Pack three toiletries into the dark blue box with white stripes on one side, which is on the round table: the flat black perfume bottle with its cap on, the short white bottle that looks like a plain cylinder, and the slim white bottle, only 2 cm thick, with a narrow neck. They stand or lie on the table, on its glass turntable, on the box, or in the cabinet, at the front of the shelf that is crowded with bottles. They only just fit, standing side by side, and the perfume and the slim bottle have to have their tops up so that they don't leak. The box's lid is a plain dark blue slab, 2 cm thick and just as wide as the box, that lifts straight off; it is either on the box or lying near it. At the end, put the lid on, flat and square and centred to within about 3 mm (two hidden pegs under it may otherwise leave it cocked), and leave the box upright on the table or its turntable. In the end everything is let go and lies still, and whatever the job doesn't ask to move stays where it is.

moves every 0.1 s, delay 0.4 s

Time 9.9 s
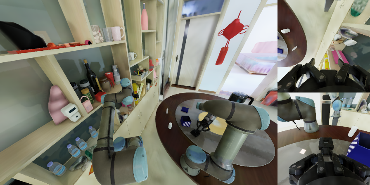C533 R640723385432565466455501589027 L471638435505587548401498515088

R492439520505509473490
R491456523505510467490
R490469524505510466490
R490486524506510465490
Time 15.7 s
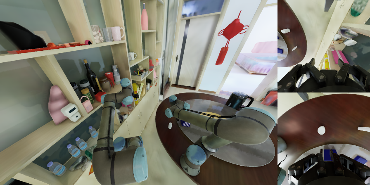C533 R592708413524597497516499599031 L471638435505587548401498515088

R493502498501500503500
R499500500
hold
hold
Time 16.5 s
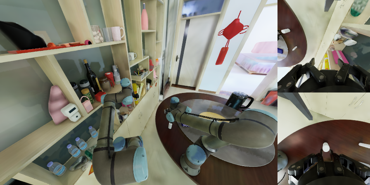C533 R576712411500600500517500599031 L471638435505587548401498515088

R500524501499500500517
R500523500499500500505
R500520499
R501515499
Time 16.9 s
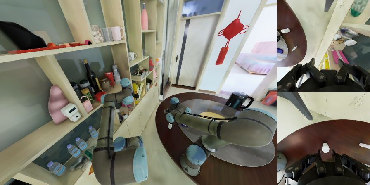C533 R575715411500600500517500599051 L471638435505587548401498515088

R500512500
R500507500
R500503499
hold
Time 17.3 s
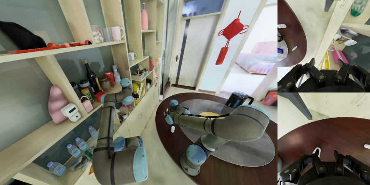C533 R575722412500600500517500599062 L471638435505587548401498515088

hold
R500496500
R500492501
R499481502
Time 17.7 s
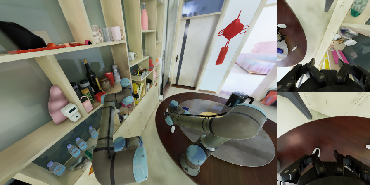C533 R575724412500600500517500599062 L471638435505587548401498515088

R499474501
R505472483
R511476465
R513485461
R510491469
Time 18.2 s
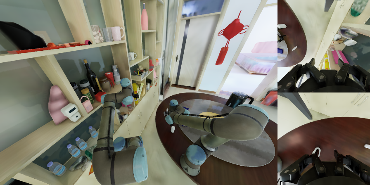C533 R575720412500600499517501599062 L471638435505587548401498515088

R505497484
R502499493
hold
hold
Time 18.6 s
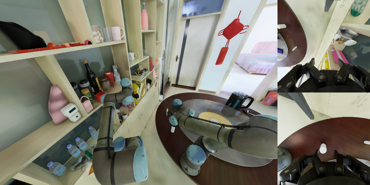C533 R579712402500600500517500599062 L471638435505587548401498515088

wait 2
R500506500
R500513500
R500521500
R499523501
R499522500
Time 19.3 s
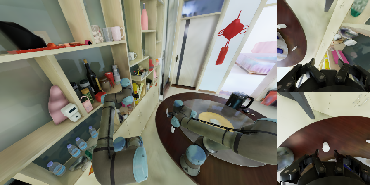C533 R580712399500600500517500599062 L471638435505587548401498515088

R500520500
R500515499
R500511500
R500505500
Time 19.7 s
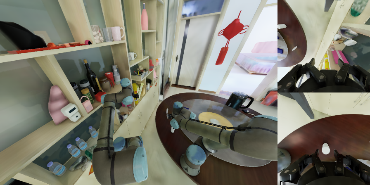C533 R579719399500600500517500599062 L471638435505587548401498515088

R500503500
hold
hold
hold
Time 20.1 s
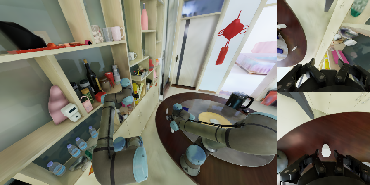C533 R579724399500600500517500599062 L471638435505587548401498515088

hold
R500500500500500500460
R500500500501500500460
R500500500501500500460
R500499500500500500477
R500499500500500500485
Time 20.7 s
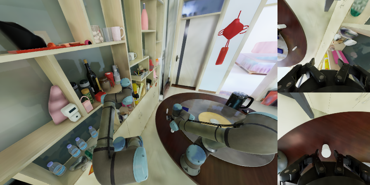C533 R579724399500600500517500599061 L471638435505587548401498515088

R500499500500500500485
R500493500500500500485
R500487500
R501477501
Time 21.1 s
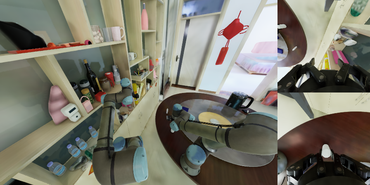C533 R579724399500600500517500599035 L471638435505587548401498515088

R501472501
R505459503
R509449505
R516439508
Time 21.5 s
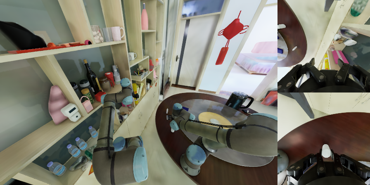C533 R579722399500600499517501599035 L471638435505587548401498515088

R520435510
R532441515
R541449520501499500490
R554472526
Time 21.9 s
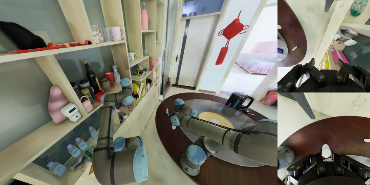C533 R582707400500600499517501599035 L471638435505587548401498515088

R560487529
R559503527
R554507525
R540512519
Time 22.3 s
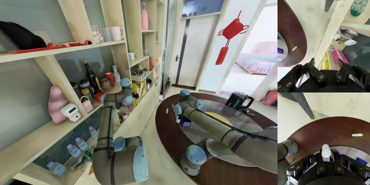C533 R591688405500600500516500599035 L471638435505587548401498515088

R530513515
R514508507
R506503503
hold
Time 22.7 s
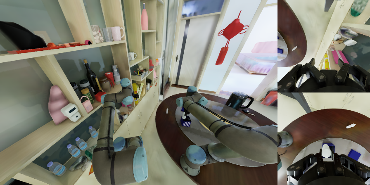C533 R614687415500600500516500599035 L471638435505587548401498515088

hold
R501504501500499500490
R501510501
R501516500
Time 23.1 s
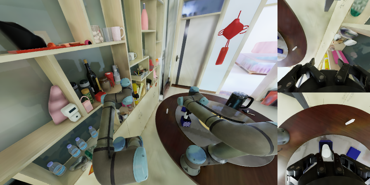C533 R619690418500600500516500599035 L471638435505587548401498515088

R500517499
R500517500
R500517500
R500522500
R500528499
R500534500
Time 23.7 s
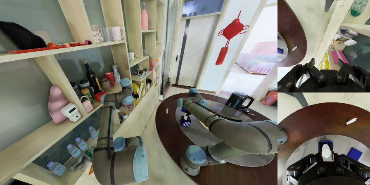C533 R619695418500600500515500599035 L471638435505587548401498515088

R500537500
R500534500
R499531499
R496520499
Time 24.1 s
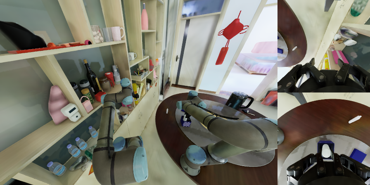C533 R619703418500600500515500599035 L471638435505587548401498515088

R493513500
R495504500
R498502500
hold
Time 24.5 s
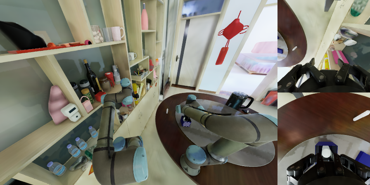C533 R619715418500600500515500599035 L471638435505587548401498515088

hold
R500501499500500500514
hold
hold
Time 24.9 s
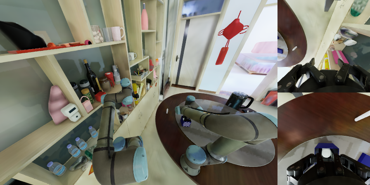C533 R618717419500600500515500599035 L471638435505587548401498515088

R500499500500500500496
R500491500500500500494
R499482500500500500494
R499472500
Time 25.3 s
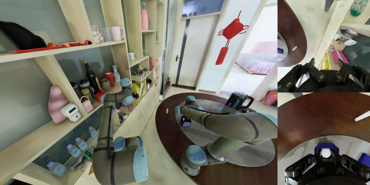C533 R618717418500600500515500599044 L471638435505587548401498515088

R500469500
R492469514500494500500
R483471527500488500500
R470486547500480500500
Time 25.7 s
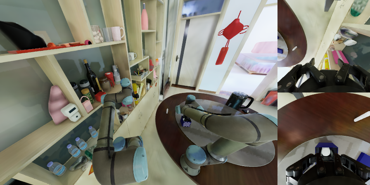C533 R618713418500600500515500599039 L471638435505587548401498515088

R464500554500477500500
R460510562500475500500
R460509561500475500500
R460510562500474500500
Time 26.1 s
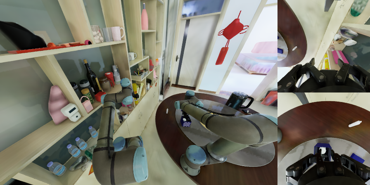C533 R614703424500600500506500600039 L471638435505587548401498515088

R460510562500474500500
R463509557500476500500
R467508552500479500500
R475507537500484499500
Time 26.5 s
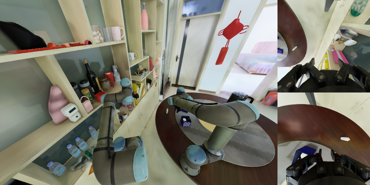C533 R600705446500600500475500597039 L471638435505587548401498515088

R482505529500488499500
R491503513500494500500
R496501506
hold
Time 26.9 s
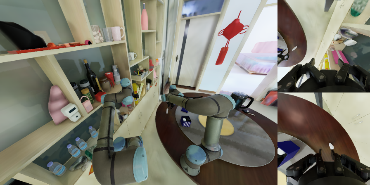C533 R587708466500600500448500586039 L471638435505587548401498515088

hold
hold
R500507501500500500507
R500515502500500500507
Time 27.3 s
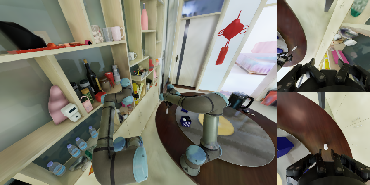C533 R583709471500600500442500581039 L471638435505587548401498515088

R501525503500500499506
R501530502
R501529501
R500526500
R500518500
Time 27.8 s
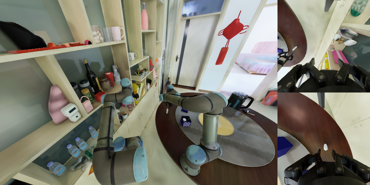C533 R583711471500600500442500581046 L471638435505587548401498515088

R500514500
R500507500
R500505500
hold
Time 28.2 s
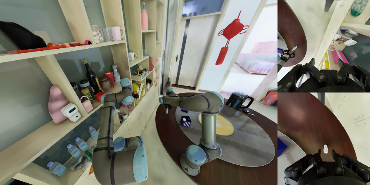C533 R584721472500600500442500581045 L471638435505587548401498515088

hold
hold
hold
hold
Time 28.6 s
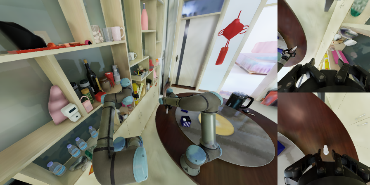C533 R584724472500600500442500581045 L471638435505587548401498515088

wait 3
R500500500500500500460
R500499500500500500460
R500499500500500500461
R500499500500500500476
R500499500500500500485
R500499500500500500485
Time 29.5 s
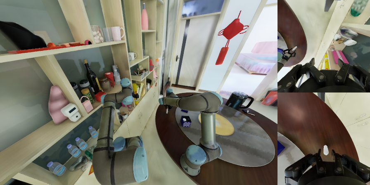C533 R584724472501600500442500581036 L471638435505587548401498515088

R500492500500500500485
R500486500
R500475499
R501470499
R506456493500496501490
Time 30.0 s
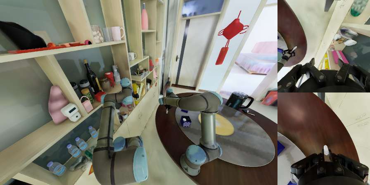C533 R584724472501600500442501581020 L471638435505587548401498515088

R511448488500494501490
R517439480501490501490
R519437477501489500490
R528444468501484500490
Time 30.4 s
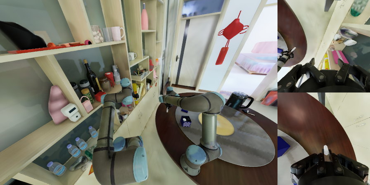C533 R584715471501600499441501581020 L471638435505587548401498515088

R535453461500481500490
R542472451500477500490
R544484447500475500490
R546497444500474500490
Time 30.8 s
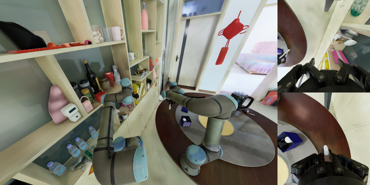C533 R590695464500600500432500573020 L471638435505587548401498515088

R547500445500474500490
R543506449500476500490
R539510454501478500490
R530512465501483500490
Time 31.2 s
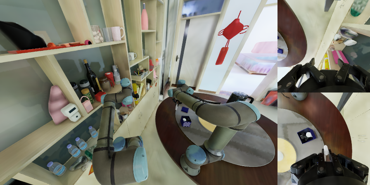C533 R604685446500600500414500550020 L471638435505587548401498515088

R523511473500487500490
R511506487500494500490
R505502494
hold
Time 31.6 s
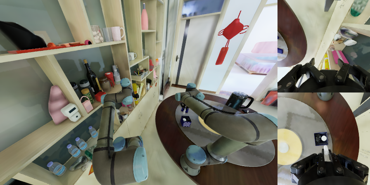C533 R620687428500600500403500523020 L471638435505587548401498515088

hold
hold
R499506500
R498511500500499501490
